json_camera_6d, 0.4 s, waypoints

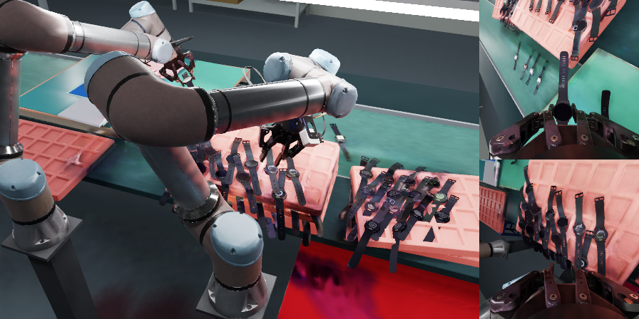R 85 0 1154, -40 78 49, 92 30 27, 40. L -198 -301 1574, 42 63 65, -84 54 2, 42. Camera 940, 0 -79 -61
{"right": {"position": [0.085, 0.000, 1.154], "rotation": [-0.067, -0.553, 0.830, 0.915, 0.297, 0.272], "gripper": 0.040}, "left": {"position": [-0.198, -0.301, 1.574], "rotation": [0.341, 0.551, -0.761, -0.839, 0.544, 0.019], "gripper": 0.042}}

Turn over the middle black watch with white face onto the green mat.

{"right": {"position": [0.110, 0.094, 1.132], "rotation": [0.043, -0.607, 0.794, 0.999, 0.029, -0.032], "gripper": 0.040}, "left": {"position": [-0.260, -0.302, 1.709], "rotation": [0.378, 0.562, -0.736, -0.926, 0.233, -0.298], "gripper": 0.002}}
